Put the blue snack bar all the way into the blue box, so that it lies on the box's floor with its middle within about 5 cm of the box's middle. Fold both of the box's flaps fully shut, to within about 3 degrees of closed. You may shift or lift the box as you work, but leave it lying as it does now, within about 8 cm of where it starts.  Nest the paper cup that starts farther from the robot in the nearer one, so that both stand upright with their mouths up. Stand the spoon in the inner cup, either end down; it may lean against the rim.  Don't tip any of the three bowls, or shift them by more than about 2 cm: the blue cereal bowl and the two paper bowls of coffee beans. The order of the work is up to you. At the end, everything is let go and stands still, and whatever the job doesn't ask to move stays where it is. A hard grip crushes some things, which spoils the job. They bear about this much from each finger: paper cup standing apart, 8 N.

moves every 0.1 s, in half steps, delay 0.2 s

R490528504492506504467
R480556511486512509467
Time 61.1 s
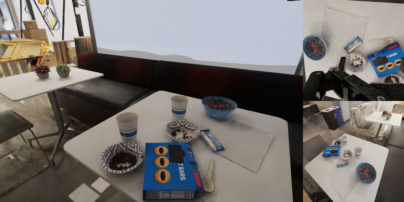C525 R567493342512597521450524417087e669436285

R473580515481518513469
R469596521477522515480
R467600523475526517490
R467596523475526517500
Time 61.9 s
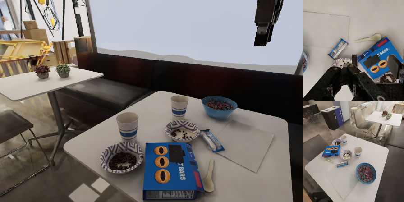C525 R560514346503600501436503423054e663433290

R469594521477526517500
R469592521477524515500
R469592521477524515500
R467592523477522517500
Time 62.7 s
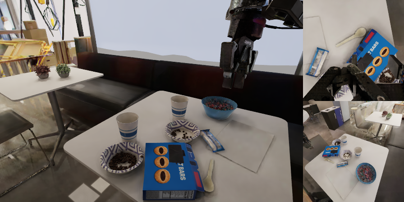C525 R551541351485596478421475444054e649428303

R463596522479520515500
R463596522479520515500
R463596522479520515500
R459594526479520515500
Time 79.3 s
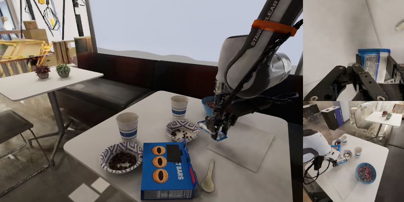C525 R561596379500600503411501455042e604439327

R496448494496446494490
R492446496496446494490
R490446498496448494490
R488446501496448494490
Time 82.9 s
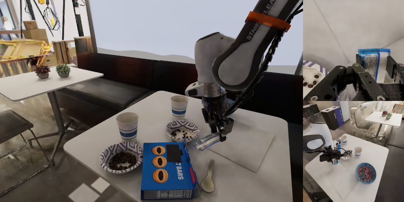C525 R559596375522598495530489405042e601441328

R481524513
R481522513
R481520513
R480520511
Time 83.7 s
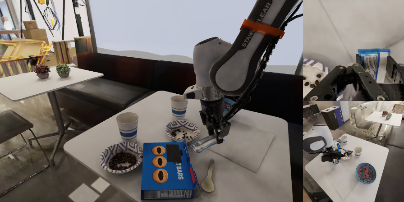C525 R557600376520598497531491405042e597444329

hold
R500494498
R502494498
R502494498
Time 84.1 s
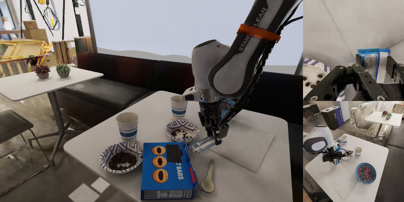C525 R557601377520598497531491405042e596445329

R502494498
R502494498
R502494498
R502494498
R502496498
R502496498
R504498498
R504498496
R504500496
R504500496
R504500496
hold
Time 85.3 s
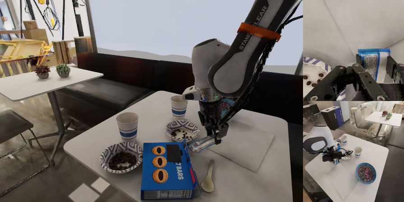C525 R557601377520598497531491405042e596444329

hold
hold
hold
hold
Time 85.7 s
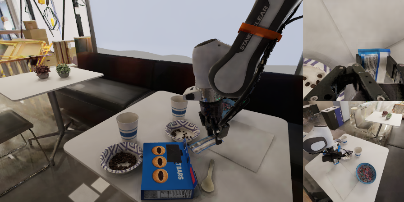C525 R557601376520598497531491405042e597444329

R486500495498496500490
R470502489498494500490
R455506486
R447510488
R446516492
R446522496
R450528498
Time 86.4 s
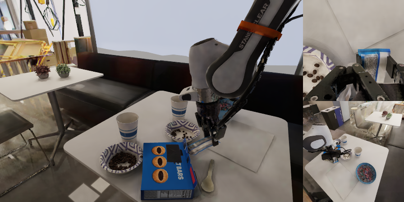C525 R552600374519598497533491406042e596444329

R452532500
R452536498500500500490
R450536496500500504490
R460534498
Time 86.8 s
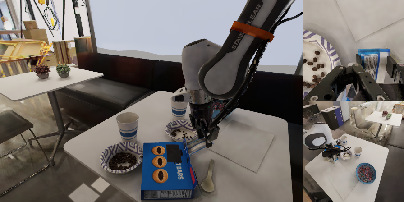C525 R546601372518598497533491406042e594446329

R462532500502500510490
R464532502503500512490
R466532501503500514490
R470530501501498514490
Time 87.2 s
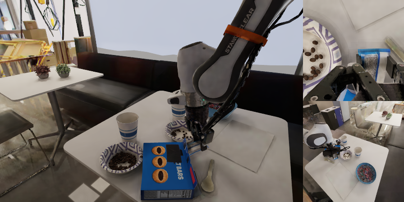C525 R541603371516599496533491406042e592448329

R474528501501498512490
R478528503501496512490
R482526503500496510490
R484524503500496508490
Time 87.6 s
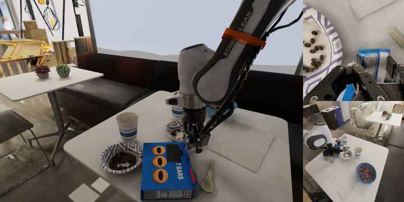C525 R537604369509600497532494405042e591449330

R488522505500496506490
R490522504
R492520506502496502515
R494520506502496502515
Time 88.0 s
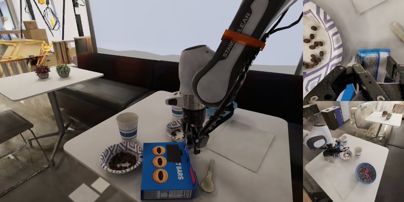C525 R536605369507600496532494405042e591449330

R494520506502496502515
R494520506502496502510
R496520504
R496516504
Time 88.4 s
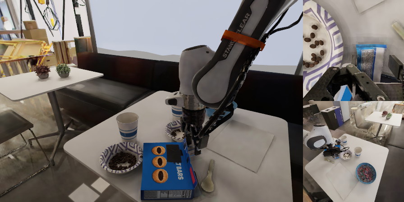C525 R535605369506600497532495406057e590449330

R496510502
R494504502
R494498502
R496496502
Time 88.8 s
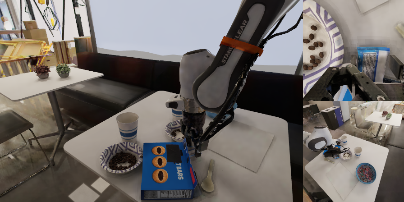C525 R535608370506600497534495406057e589451331

hold
hold
hold
hold
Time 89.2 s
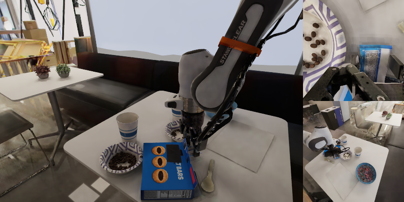C525 R535608370506600497534496406057e589451331

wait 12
R500488498492514500500
R500478498484528503500
R498468498476538503500
R496460500474542505500
R494456500472544505530
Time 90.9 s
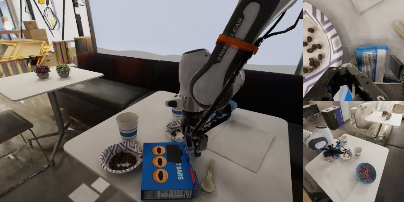C525 R536607369506600493526491404057e590451332

R494456498474546505530
R496458494474546505527
R496460492474548503518
R498462490472548503509
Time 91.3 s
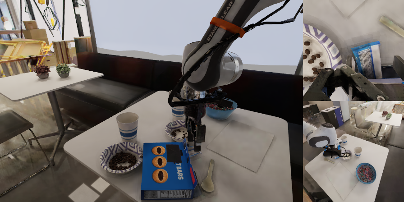C525 R536601369499597477502477403078e595448336

R498462490472550501500
R498468492474550501500
R498472494474550501500
R498480494474550501500
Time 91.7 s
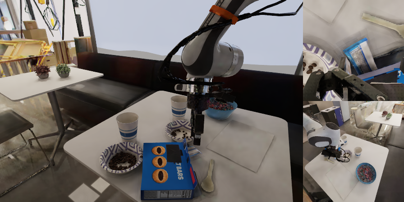C525 R536596368491593464481463409087e599446338

R500488494474550501500
R502498496474550501500
R504506496474550499500
R504518496472550499500
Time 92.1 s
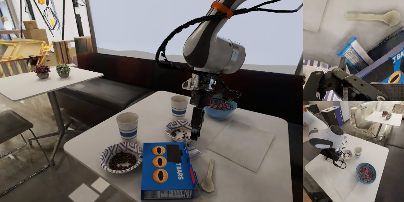C525 R535594367480588456463452420087e601446340

R504528496472548499500
R502538498472548499500
R502544500472548497500
R502548500470548497500
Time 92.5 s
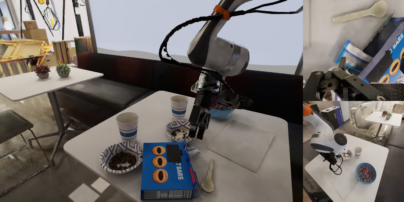C525 R535595367466580451446440441087e602447345

R502548500470548497500
R502544500478536497500
R502540500486522497500
R484528493492510498500
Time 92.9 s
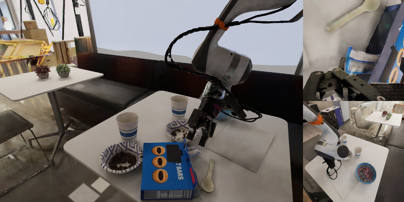C525 R535599366455574450436434460087e602450349

R463518488494506500500
R447512484
R443510484496502502500
R443508484496502502500
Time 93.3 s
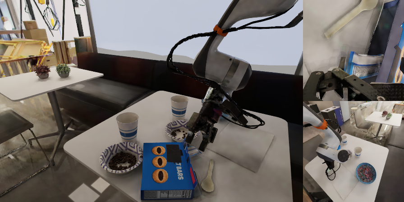C525 R533602365451571449435432467087e601453351

R445508484494502504500
R445510482492504506500
R443512480490504508500
R443518480492502508500
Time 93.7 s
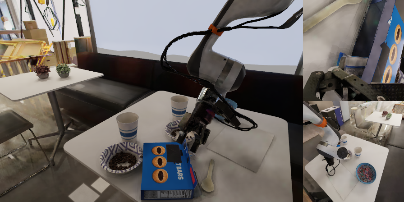C525 R525600362448568448438428468087e600454351

R443522482492500508500
R466516495494500506500
R488510507
R515504517502502494500
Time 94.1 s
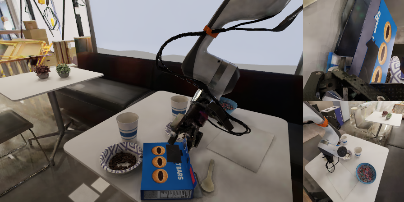C525 R517599359445563446442424471087e598456352

R533496525505502486500
R554498502513502471500
R567502479516502461500
R564502463516500461500
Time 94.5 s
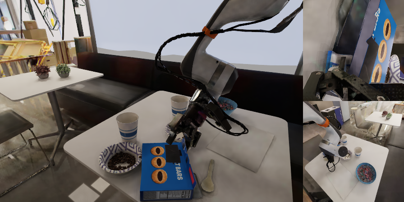C525 R517599360445564446441424471087e597456352

R550514458518500459500
R538524464518500461500
R531532475518502463500
R525534483517502467500
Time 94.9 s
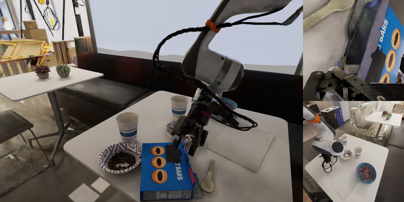C525 R523600356455574450431436466087e598452346

R522534495515502471500
R518530505515502473500
R515528511513502475500
R511528512509502482500
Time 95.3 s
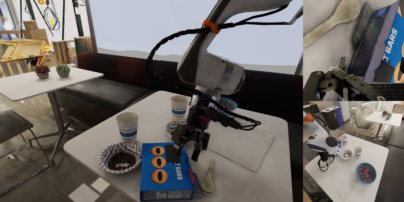C525 R524603352466582455424447462087e595451342

R507528512507504488500
R503528514506504492500
R503530514506502492500
R501530514506502492500
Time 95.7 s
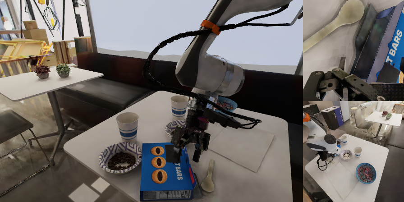C525 R525604351470585457421453461087e593451340

R501528514506502492500
R501526514506502494500
R501524512506502494500
R503522512506502494500
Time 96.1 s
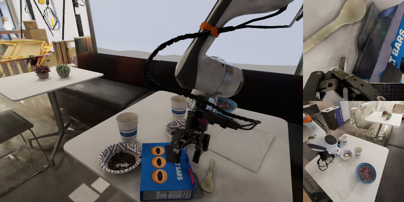C525 R525606352471585457421453461087e593452340

R501520512506502494500
R501520512506502494500
R500518510504502494500
R500514506
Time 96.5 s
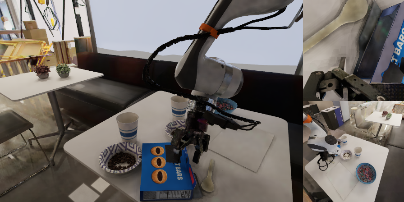C525 R525606352471586458420454461087e592453341

R500508504
hold
hold
hold
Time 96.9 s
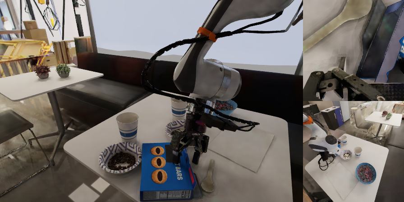C525 R525608353473587459419456461087e591454341

R506486504496506508500
R510474506493510518500
R513466517493514528500
R519460525496514536500
R517458531498512536500
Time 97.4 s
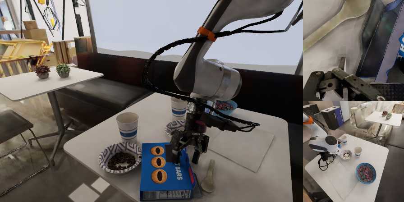C525 R525608355467585460419453465087e592454342

R513456527497508532500
R507458520497504528500
R498460510497500524500
R492464502497500520500
